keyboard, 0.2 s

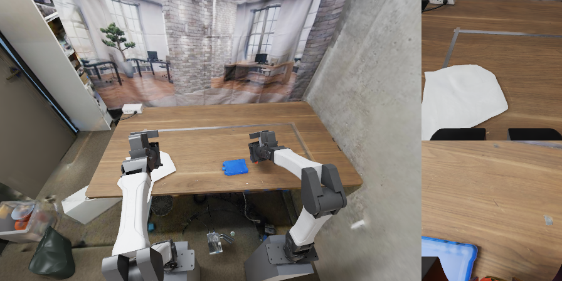R 229 781 559, -21 74 64, 96 1 29, 37. L -244 618 426, -11 66 75, 99 1 14, 0. Camera 861, -1 75 66, 100 2 0

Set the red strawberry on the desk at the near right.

R> d57 r1 i1 e6 x37
